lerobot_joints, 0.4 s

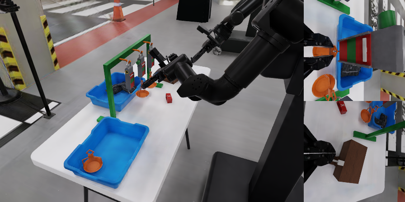R joints -34 -95 72 -131 -93 10 -33, 371 -344 163, 60 6 -80, 9 -100 0, 0. L joints -35 16 -56 -89 70 26 63, 556 8 125, 74 0 -67, 1 -100 1, 19. Camera 114 933 721, 32 -76 -57, -92 -39 0
{"right_j1.pos": -33.5, "right_j2.pos": -94.5, "right_j3.pos": 71.9, "right_j4.pos": -130.8, "right_j5.pos": -93.4, "right_j6.pos": 9.7, "right_j7.pos": -32.6, "right_grip.pos": 0, "left_j1.pos": -35.1, "left_j2.pos": 16.4, "left_j3.pos": -56.4, "left_j4.pos": -88.9, "left_j5.pos": 70.1, "left_j6.pos": 26.3, "left_j7.pos": 62.8, "left_grip.pos": 19}

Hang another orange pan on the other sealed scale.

{"right_j1.pos": -33.5, "right_j2.pos": -94.5, "right_j3.pos": 71.9, "right_j4.pos": -130.8, "right_j5.pos": -93.4, "right_j6.pos": 9.7, "right_j7.pos": -32.6, "right_grip.pos": 0, "left_j1.pos": -34.0, "left_j2.pos": 16.7, "left_j3.pos": -56.9, "left_j4.pos": -89.4, "left_j5.pos": 69.4, "left_j6.pos": 25.3, "left_j7.pos": 62.8, "left_grip.pos": 12}
